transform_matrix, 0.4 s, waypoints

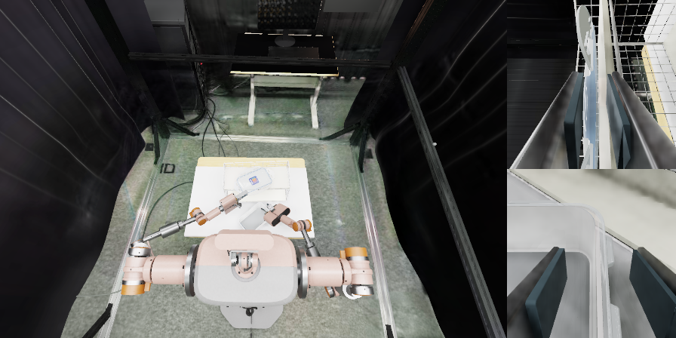R 435 -89 61, 59 53 -60, 66 -75 0, 40. L 466 33 207, 59 -81 0, 0 -1 -100, 13. Camera -115 -30 1479, 51 1 -86, 1 -100 -1
right matrix: 0.453 0.665 0.594 0.435 0.398 -0.747 0.532 -0.089 0.798 -0.004 -0.603 0.061; gripper: 0.040
left matrix: -0.811 -0.003 0.585 0.466 -0.585 -0.006 -0.811 0.033 0.006 -1.000 0.003 0.207; gripper: 0.013

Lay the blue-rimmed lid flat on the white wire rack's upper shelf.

right matrix: 0.453 0.666 0.592 0.434 0.407 -0.746 0.528 -0.089 0.793 0.002 -0.609 0.045; gripper: 0.000
left matrix: -0.811 -0.003 0.585 0.466 -0.585 -0.006 -0.811 0.033 0.006 -1.000 0.003 0.205; gripper: 0.033
